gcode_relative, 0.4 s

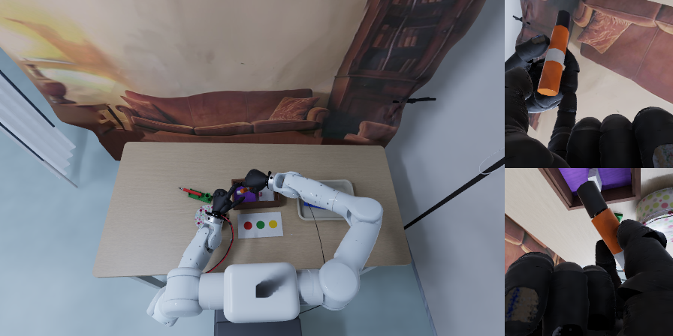R 477 22 200, -30 46 -84, -75 -65 -9, 17, tips 11 -134 186, 8 -161 188, -5 -135 119, 4 -134 105, 26 -135 103. L 451 61 229, 29 -96 -7, 86 22 47, 45, tips 7 125 196, 14 181 193, -2 143 106, 14 142 90, 39 133 86. Camera -103 27 1410, 50 -2 -87, -4 -100 0

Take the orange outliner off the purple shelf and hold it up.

T1 G91 G1 X0.3 Y-0.8 Z-0.1 A-0.1 B0.1 C0.1 S7.2
T2 G91 G1 X1.7 Y-5.0 Z-0.1 A-0.1 B0.5 C-0.5 S1.9
T2 M100 (thumb) 15.0 13.5 -7.5
T2 M100 (index) 9.1 -19.3 -11.8
